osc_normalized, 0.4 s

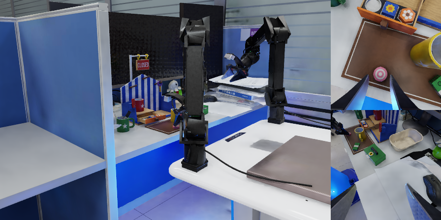R 285 -358 167, 43 66 -62, 84 -54 1, 87. L 267 60 28, 50 13 -86, 25 -97 0, 38. Camera -442 910 365, 65 -71 -25, -74 -68 0

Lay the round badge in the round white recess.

[0.000, 0.000, 0.000, 0.000, 0.000, 0.000, -1.00, 0.025, 0.008, -0.039, 0.000, 0.000, 0.000, 0.11]
